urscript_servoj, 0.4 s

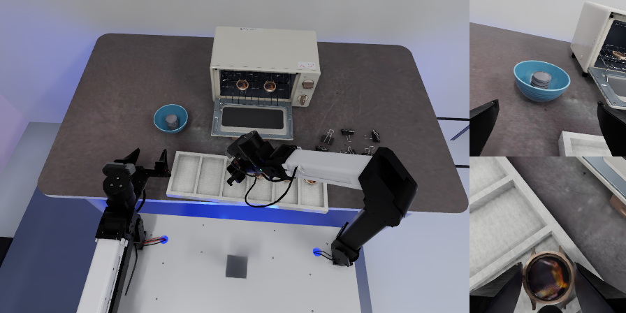R joints 54 92 53 -13 4 1, 248 17 58, 38 45 -81, 77 -64 1, 45. L joints 0 0 0 -10 8 -12, 235 278 119, 98 -14 -17, -10 -97 21, 88. Camera -175 11 857, 49 2 -87, 6 -100 2
servoj([0.9473, 1.6143, 0.9276, -0.2225, 0.0669, 0.0249]) # right
rq_move(124) # right
servoj([-0.0046, 0.0011, -0.0053, -0.1700, 0.1374, -0.2018]) # left
rq_move(0) # left

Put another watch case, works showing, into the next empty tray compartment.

servoj([0.9449, 1.6156, 0.9266, -0.2155, 0.0453, 0.0183]) # right
rq_move(162) # right
